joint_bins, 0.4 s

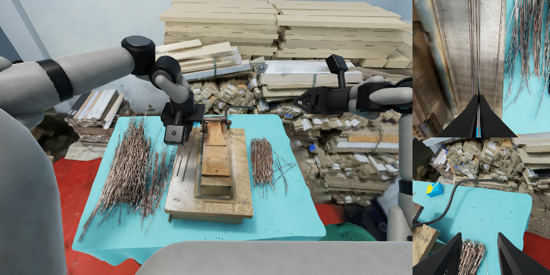R joints -1 26 23 -134 52 81 -11, 549 -210 186, 69 48 -54, 36 -88 -32, 37. L joints -59 45 -55 -96 -28 -59 -79, 462 116 132, -1 -2 -100, 12 99 -2, 3. Torso joints 708. Base. Camera 64 60 530, 70 0 -71, 0 -100 0

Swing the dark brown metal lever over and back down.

122 113 112 144 129 131 140 103 110 150 116 96 151 147 123 0 128 128 128 128
